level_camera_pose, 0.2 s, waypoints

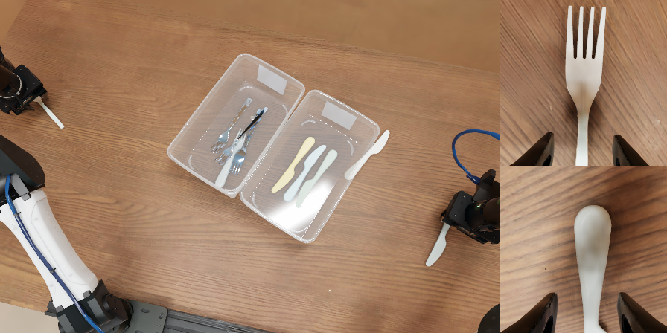R 452 720 99, 0 100 1, 85 1 -53, 42. L -533 716 398, -6 98 17, 71 -8 70, 40. Camera 748, 0 95 30, 100 0 0
R613680275500600501585501447042 L367679349494598517571492570040

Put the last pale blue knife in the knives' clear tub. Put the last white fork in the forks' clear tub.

R612684273498600498585501447042 L368683348495599514571493570042
